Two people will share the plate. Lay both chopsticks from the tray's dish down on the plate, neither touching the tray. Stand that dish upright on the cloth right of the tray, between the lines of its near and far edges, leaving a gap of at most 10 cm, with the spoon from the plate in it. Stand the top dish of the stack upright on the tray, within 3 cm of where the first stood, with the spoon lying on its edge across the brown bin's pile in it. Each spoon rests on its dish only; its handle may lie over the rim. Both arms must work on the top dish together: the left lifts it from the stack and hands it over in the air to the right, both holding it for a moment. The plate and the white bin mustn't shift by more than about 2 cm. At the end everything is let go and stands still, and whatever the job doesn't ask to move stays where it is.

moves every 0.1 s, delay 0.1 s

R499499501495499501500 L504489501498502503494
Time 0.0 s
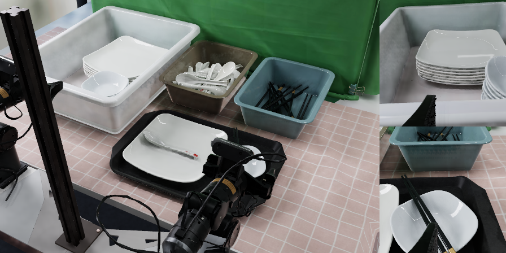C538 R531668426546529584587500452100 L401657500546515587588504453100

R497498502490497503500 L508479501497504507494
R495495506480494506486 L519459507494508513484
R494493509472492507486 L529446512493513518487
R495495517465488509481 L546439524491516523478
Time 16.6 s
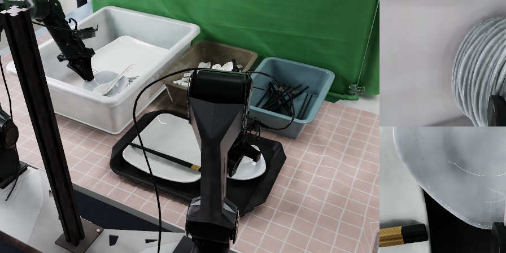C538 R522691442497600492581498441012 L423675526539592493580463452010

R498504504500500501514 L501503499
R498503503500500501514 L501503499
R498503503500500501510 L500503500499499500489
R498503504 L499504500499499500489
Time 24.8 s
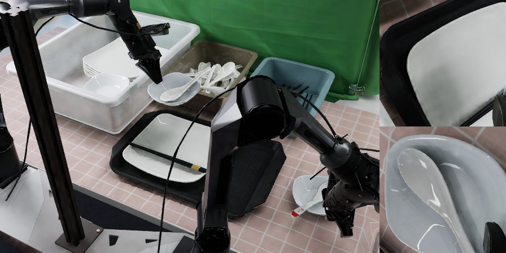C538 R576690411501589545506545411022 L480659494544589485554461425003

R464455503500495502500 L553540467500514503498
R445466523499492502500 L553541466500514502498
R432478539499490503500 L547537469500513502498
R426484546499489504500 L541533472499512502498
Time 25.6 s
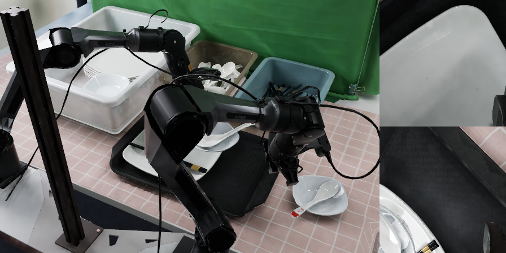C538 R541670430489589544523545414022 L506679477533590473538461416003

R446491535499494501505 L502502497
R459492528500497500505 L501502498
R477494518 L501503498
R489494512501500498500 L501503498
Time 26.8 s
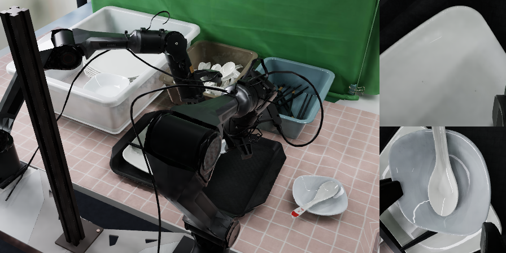C538 R520667442483590541530544415026 L506680476533590472536461415003

hold
hold
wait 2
R499510505501499498500
R498521510502498496500
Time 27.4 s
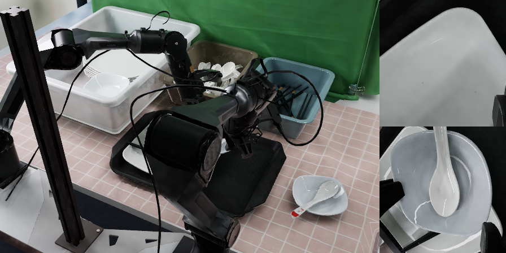C538 R520667443484590541530544416026 L506680476533590473536461415003

R498531513502498496500
R498537514500499497500
R498531512
R497523509
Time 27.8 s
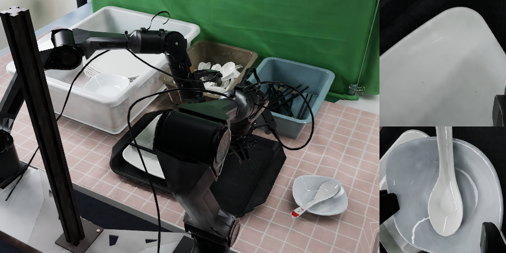C538 R519675447488589543534545417026 L506680476533590473536461415003

R497515505
R497512503
R497509501
R497508500
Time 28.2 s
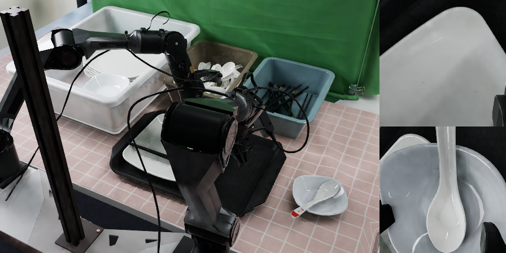C538 R519679449489589544535545417026 L506680476533590473536461415003

R497507499499500501474
R497507499499499501474
R497507498498500502488
R497504500
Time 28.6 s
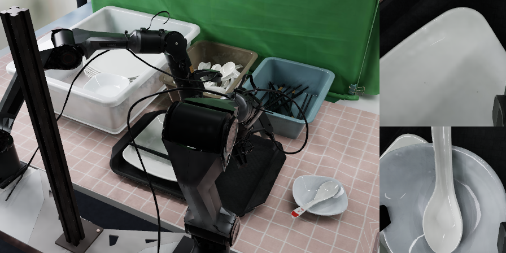C538 R519680449490589543535544417002 L506680477533590473535461415003

R497504500
R498502500 L501498499
R498502500 L501497499
L501497499
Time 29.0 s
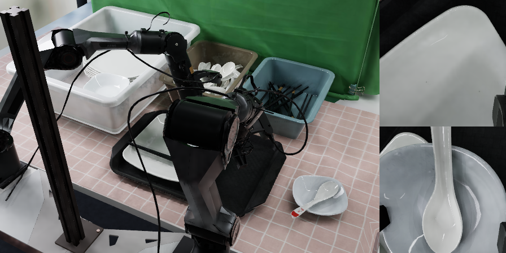C538 R519680449489590543535544417002 L506681477532591473536462415003

L501497498
L501497498
L501497499
L501498498
L501498499
L501498499
L501498499
L501498499
L501498499
L501498499
L501498499
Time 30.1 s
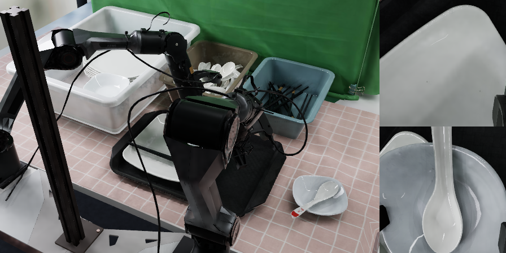C538 R519681449488590543534544417000 L506681477532591473535462415003

R502500499
R503500498 L499500505
R503500499 L498502508
R502500499 L498502507
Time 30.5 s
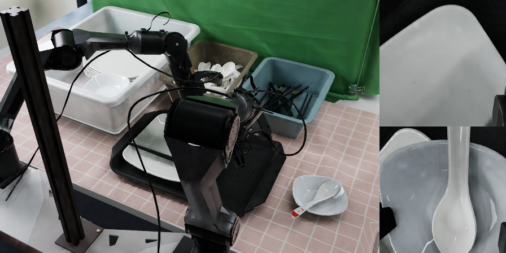C538 R518681450487590543534544417000 L507680475533590471535460415002

L498502507
L499502505
L499502504
L499501503
L499501502
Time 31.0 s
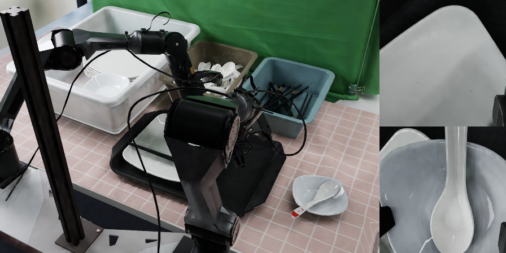C538 R518681450487590543534544417000 L507680475533590472535461415002

L499501502
R501495497 L500501502
R502491495 L500501502
R502486493
R502484492
R503485494501500500514 L500501498
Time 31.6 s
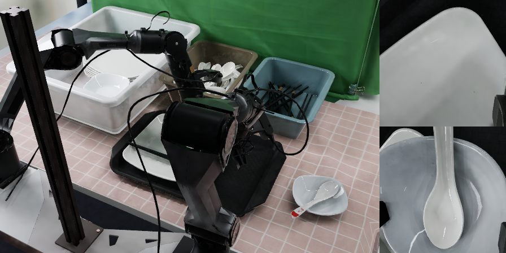C538 R519679448487590542534543417000 L506680476533590473535461415002

R503488495502500499510 L500501496
R503492497503499502529 L500501497
R503494498503498505522 L500501498
R501496500503498505512
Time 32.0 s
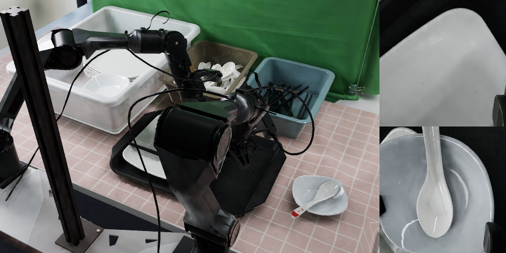C538 R520677445487590542534544417027 L506680477533590473536461415002

R498496502502498503500
R497497503
R498498503 L499501499
R499498504
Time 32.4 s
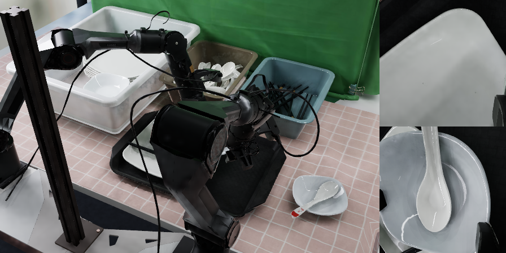C538 R520676444483589542534545418033 L506680477533590473536461415002

R499498504
R499498504
R499498503
R499499502
hold
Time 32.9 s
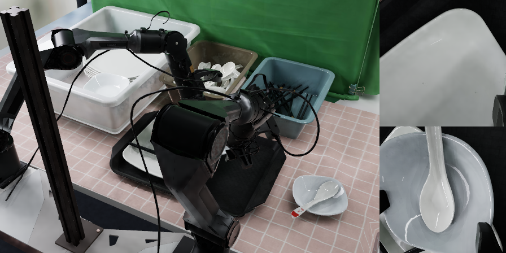C538 R520676445483589543534546418033 L506680477533590473536461415002

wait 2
R499503505501501500500
R497507511501503500500
R497510512501503500500
R498513510500503500500
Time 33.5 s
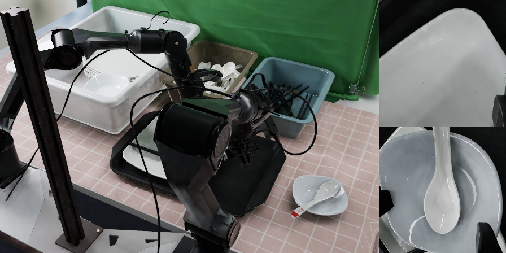C538 R519677447483588544534547418033 L506680477533590473536461415002

R499513506
R499512504
R499509502
R500507501
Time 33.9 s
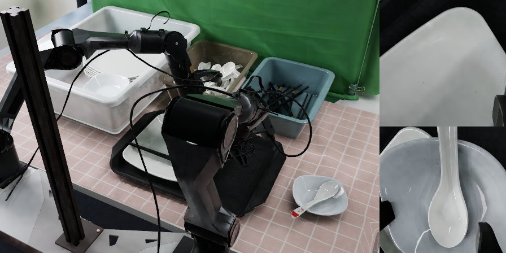C538 R519680449483588544532547418033 L506680477533590473536461415002

R500505500500501500494
R500504499500501500494
R500503498500501500470
R500503498500501499473
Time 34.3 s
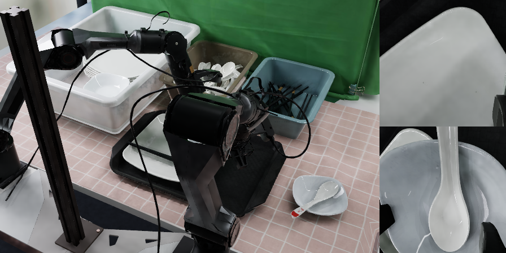C538 R518681450483588544532547418021 L506680477533590473536461415002

R500503498500500499487
L502500497
L502500497
L502500498
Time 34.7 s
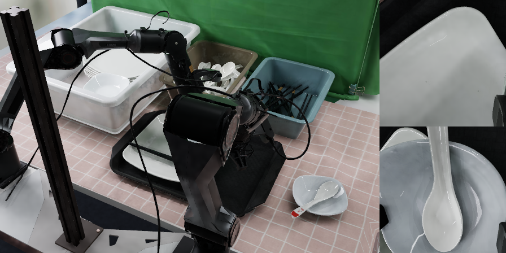C538 R518681449483588543532547417002 L506680477533590473536461415002

L502500498
L502499498
L501499498
L501499498
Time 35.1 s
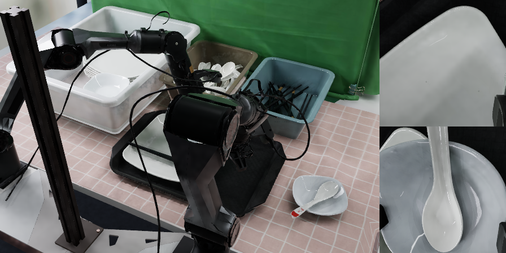C538 R518682449484589544532547417002 L506681477533591473536462415002

L501499499
L501499499
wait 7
R500499501501500501515
R500498501502500501515
R500498501504501502510
R500498500506502503500 L499500503
R500499500505502503500 L499500503
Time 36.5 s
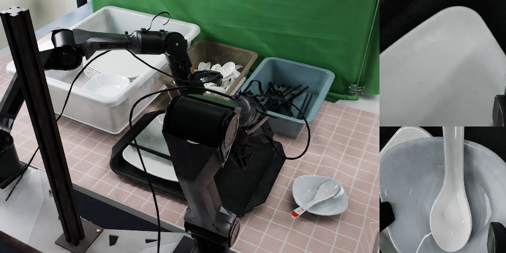C538 R518681450483587546533549419016 L506680476533590472535461415002

R500499501503502503500 L499500503
R500500501501502502494 L499501503
R500500500500502502494 L499500503
R500500500500502502494 L499501502
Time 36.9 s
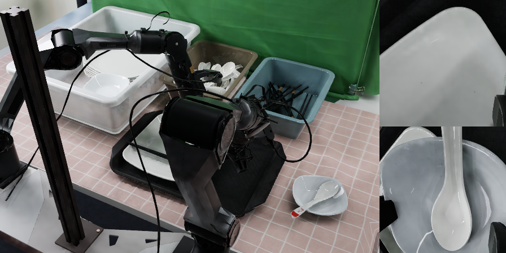C538 R518681450482585549533552421013 L506680476533590473535461415002

hold
R499500500
R498500501
R498501501500500501494
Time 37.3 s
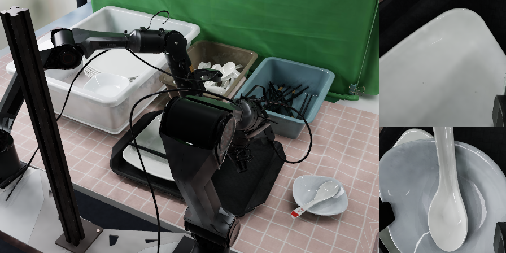C538 R519681450482585549531552421007 L506680477533590473535461415002

R499501500500500501494
L500502499
L500502499
L500502499
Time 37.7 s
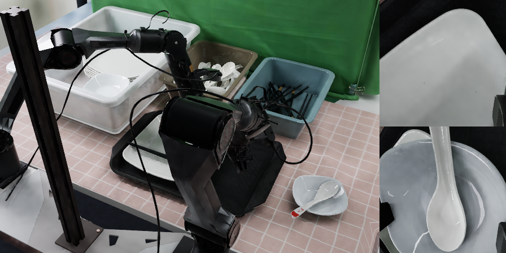C538 R519681450482585550530553421003 L506680477534590473536461415002

L500501499
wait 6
L500500499500500501522
L499500499500501500522
L499500500500500500515
L498499505
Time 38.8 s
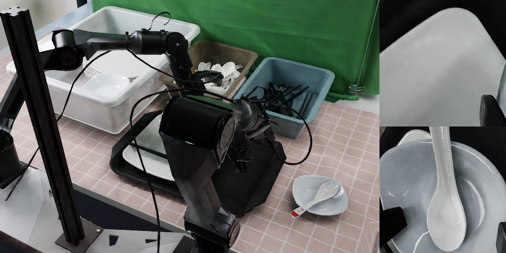C538 R518681450482584550529554421003 L507680475533590472535461415022

L490488510
L483476513501498498500
R513504493498500498498 L461465515502498497508
R524507488497500497498 L443460518503498496508
